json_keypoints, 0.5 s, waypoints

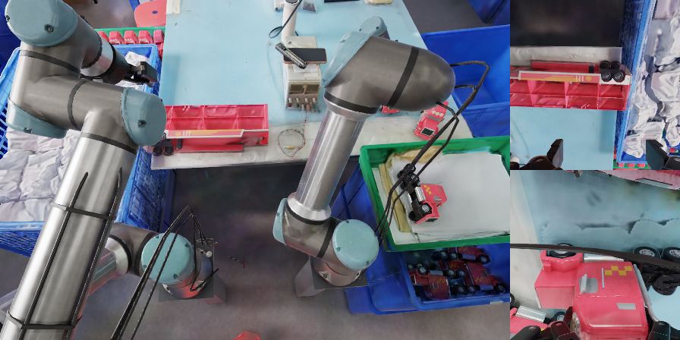R 626 -565 85, 0 -57 -82, 100 1 -1, 68. L 368 287 414, 48 -1 -88, 1 100 0, 87. Camera -163 25 930, 47 -3 -88, -7 -100 -1
{"right": {"points": [625.9, -496.6, 183.3, 582.0, -565.9, 85.2, 670.2, -564.9, 84.6]}, "left": {"points": [311.2, 287.9, 519.6, 369.2, 340.4, 414.0, 367.7, 233.3, 414.2]}}

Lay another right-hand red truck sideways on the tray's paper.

{"right": {"points": [583.4, -525.9, 276.0, 559.8, -578.6, 168.0, 608.5, -578.3, 168.2]}}
